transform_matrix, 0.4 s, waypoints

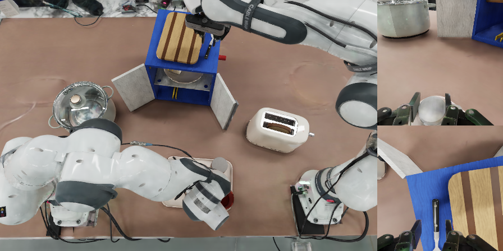R 496 -54 365, 0 0 -100, 33 95 0, 36. L 107 103 34, 70 56 -44, 62 -78 -2, 37. Camera -89 23 1036, 35 0 -94, -1 -100 0
right matrix: -0.946 0.325 -0.003 0.496 0.325 0.946 -0.001 -0.054 0.003 -0.002 -1.000 0.365; gripper: 0.036
left matrix: 0.357 0.620 0.699 0.107 0.264 -0.785 0.561 0.103 0.896 -0.016 -0.443 0.034; gripper: 0.037

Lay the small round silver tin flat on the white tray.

left matrix: 0.353 0.619 0.701 0.110 0.281 -0.785 0.552 0.100 0.892 0.002 -0.451 0.021; gripper: 0.000
